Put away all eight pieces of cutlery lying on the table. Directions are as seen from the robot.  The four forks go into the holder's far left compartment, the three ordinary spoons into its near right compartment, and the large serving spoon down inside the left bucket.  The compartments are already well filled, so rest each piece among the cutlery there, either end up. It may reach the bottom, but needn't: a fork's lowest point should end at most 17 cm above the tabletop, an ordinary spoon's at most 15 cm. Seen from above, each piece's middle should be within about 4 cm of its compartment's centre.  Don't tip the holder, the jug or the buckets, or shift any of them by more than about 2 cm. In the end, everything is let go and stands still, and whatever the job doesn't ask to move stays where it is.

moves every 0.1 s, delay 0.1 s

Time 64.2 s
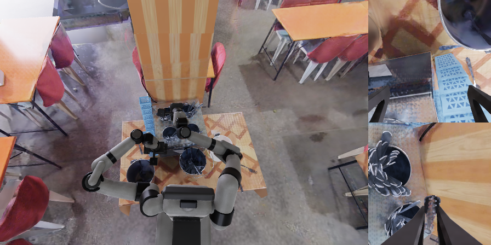C560 R487746421471561574506424565013e568741341 L464785361499600501400499501089e404724302

R490492505496499503490
R490492505495499503490
R488492506493499504490
R487489508493500505490
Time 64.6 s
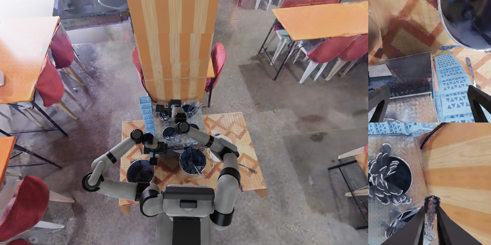C560 R484744423467565568509430571013e564740343 L464785361499600501400499501089e404724302

R486489507493499505490
R488492505495498504490
R489491505494499504490
R488492505492499505490
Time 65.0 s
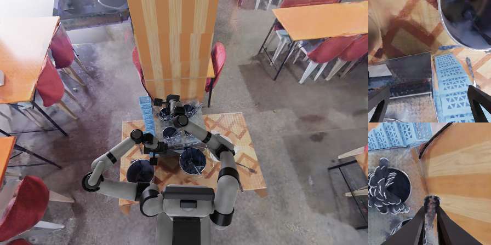C560 R480741426463569562513438577013e558738345 L464785361499600501400499501089e404724302

R487489506492499506490
R487490505493498506490
R486492504491498506490
R486492505490498507490
